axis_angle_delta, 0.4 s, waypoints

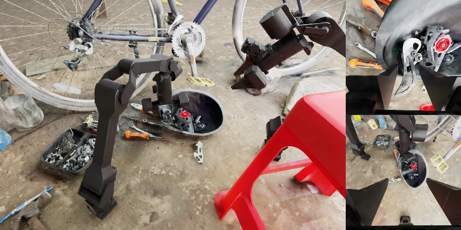R 118 -169 309, 41 54 -74, 79 -61 0, 86. L 264 26 88, -3 -4 -100, -16 -99 4, 46. Camera -340 211 632, 72 -25 -65, -33 -94 0

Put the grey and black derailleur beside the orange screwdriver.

right gripper: 8.6
left position: 0.0 0.0 0.0; gripper: 0.2
